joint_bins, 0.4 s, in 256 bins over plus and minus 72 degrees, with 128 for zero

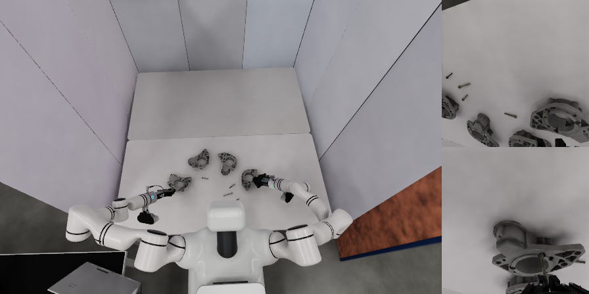R joints 17 86 -122 -77 -93 -34 -50, 397 -176 82, 45 52 -73, -76 65 0, 8. L joints -21 -47 160 96 164 -13 274, 326 270 143, 47 -48 -74, 26 88 -40, 19. Camera -110 17 1386, 48 -1 -88, -3 -100 -1

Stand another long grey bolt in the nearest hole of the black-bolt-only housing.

128 129 128 129 128 128 127 0 128 128 128 128 128 128 128 80
